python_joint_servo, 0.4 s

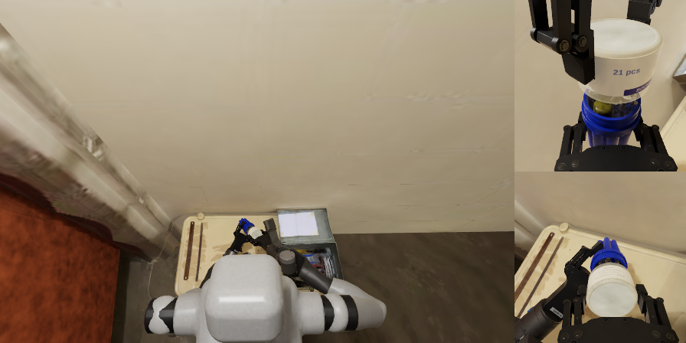R joints 2 41 -54 -118 56 21 -32, 336 -16 233, 63 48 -62, 42 -87 -25, 61. L joints 3 11 40 -53 49 -30 45, 396 29 170, 87 -48 11, -25 -63 -73, 54. Camera -15 -25 1447, 50 0 -87, -1 -100 -1
right.servo_j([0.030, 0.709, -0.947, -2.053, 0.983, 0.364, -0.561])
right.gripper.move(0.061)
left.servo_j([0.045, 0.192, 0.691, -0.921, 0.862, -0.527, 0.793])
left.gripper.move(0.054)

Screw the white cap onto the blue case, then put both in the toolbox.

right.servo_j([0.063, 0.657, -0.960, -1.983, 0.972, 0.367, -0.543])
right.gripper.move(0.020)
left.gripper.move(0.012)
